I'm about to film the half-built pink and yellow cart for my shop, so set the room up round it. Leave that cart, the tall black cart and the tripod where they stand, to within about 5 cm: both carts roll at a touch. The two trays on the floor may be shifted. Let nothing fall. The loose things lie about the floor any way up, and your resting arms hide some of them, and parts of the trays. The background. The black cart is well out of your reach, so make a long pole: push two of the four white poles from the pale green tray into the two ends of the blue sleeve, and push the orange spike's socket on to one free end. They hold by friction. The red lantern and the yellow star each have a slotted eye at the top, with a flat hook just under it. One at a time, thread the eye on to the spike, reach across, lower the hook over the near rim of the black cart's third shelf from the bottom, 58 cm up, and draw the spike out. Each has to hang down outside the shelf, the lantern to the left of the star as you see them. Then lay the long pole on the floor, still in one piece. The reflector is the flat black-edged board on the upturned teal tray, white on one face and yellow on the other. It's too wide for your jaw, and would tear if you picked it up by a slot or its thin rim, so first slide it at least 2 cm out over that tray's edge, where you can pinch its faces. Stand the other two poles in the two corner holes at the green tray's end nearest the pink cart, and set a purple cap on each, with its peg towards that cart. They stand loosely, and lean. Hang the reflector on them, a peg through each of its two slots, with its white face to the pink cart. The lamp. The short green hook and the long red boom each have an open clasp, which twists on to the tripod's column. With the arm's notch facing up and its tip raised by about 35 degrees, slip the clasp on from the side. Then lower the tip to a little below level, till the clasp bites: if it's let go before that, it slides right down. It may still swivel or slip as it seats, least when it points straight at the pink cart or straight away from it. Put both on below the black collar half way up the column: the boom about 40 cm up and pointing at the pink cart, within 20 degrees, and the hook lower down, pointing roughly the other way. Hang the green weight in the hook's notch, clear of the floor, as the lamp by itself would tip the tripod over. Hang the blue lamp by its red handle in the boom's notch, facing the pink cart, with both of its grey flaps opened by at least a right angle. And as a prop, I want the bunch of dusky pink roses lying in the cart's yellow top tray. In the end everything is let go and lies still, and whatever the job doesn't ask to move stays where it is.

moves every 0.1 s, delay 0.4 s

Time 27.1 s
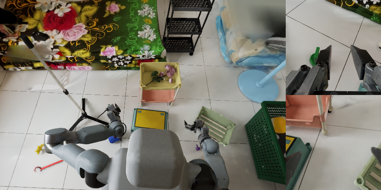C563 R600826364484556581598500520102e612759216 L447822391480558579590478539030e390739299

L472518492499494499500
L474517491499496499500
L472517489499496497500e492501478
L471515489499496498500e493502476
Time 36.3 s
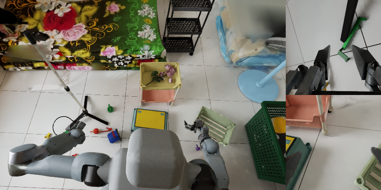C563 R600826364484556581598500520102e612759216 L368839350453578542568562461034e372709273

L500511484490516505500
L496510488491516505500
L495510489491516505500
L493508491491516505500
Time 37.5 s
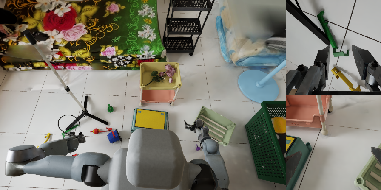C563 R600826364484556581598500520102e612759216 L370851340468586539506543410034e372706272

L483503506492516506500
L484504506492515506500
L483503506492515506500
L482503506493516506500
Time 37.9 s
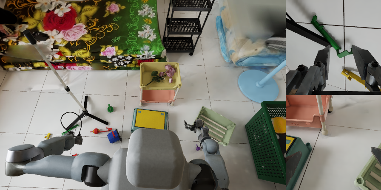C563 R600826364484556581598500520102e612759216 L366853341471589535477529407034e372706273

L480503507494516506500
L480505505494516506500
L479505504493516507500
L479506501494515507500
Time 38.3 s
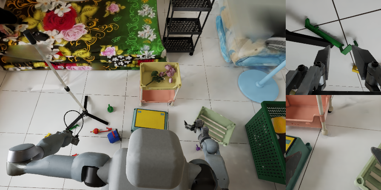C563 R600826364484556581598500520102e612759216 L361855343472590532456517412034e372707273

L481506501496512506500
L484506499497510505500
L488504500498508504500
L490503500498506503500
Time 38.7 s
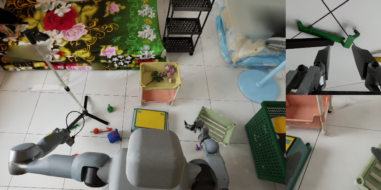C563 R600826364484556581598500520102e612759216 L354857344471591530433503426034e373710274

L491503500498505503500
L492503501499505503500
L492503500499506503500
L492503499499505503500
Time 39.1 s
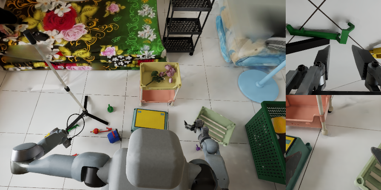C563 R600826364484556581598500520102e612759216 L351859344470590530426498433034e373712275

L494502499
L498501500
hold
hold
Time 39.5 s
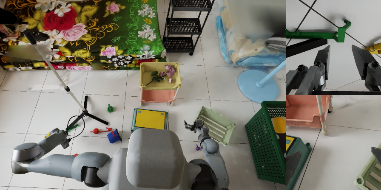C563 R600826364484556581598500520102e612759216 L348860344468589531421493440034e373713275

L495513504499500499500
L492523507
L489523509
L488517508
L491510505
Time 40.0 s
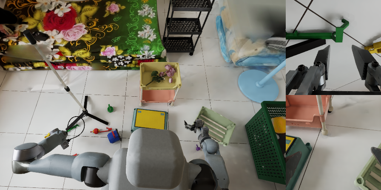C563 R600826364484556581598500520102e612759216 L348862344469590531420493440034e374715276

L493509504
L494509504
L495509503
L495507502500499499500
